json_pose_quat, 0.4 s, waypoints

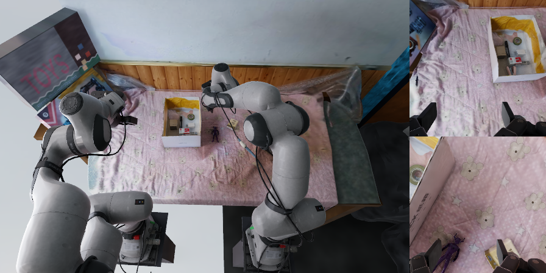R 674 -55 140, 12 1 -99, 56 -82 6, 77. L 351 356 398, 47 -3 -88, 0 -100 4, 89. Camera -194 -16 1157, 55 2 -84, 5 -100 1
{"right": {"position": [0.674, -0.055, 0.140], "rotation": [0.016, 0.953, 0.296, 0.059], "gripper": 0.077}, "left": {"position": [0.351, 0.356, 0.398], "rotation": [0.018, 0.970, 0.006, 0.243], "gripper": 0.089}}

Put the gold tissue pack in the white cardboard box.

{"right": {"position": [0.667, -0.097, 0.121], "rotation": [0.009, 0.997, 0.074, 0.033], "gripper": 0.078}}
